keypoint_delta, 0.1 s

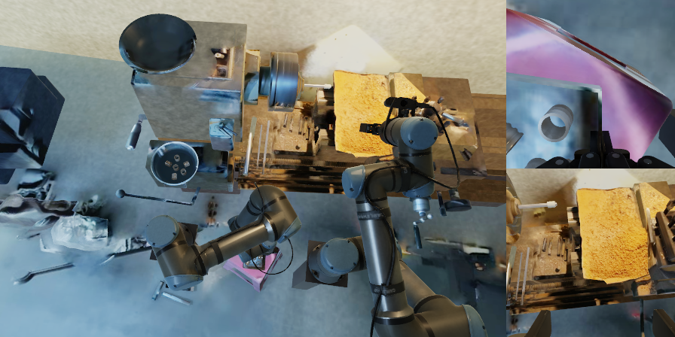R 402 1011 539, 6 86 50, 99 1 -14, 88. L 69 2005 312, -1 100 0, 100 1 -7, 4. Camera 2305, 0 93 37, 100 0 0

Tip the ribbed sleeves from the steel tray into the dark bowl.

L504477500491499501500499501
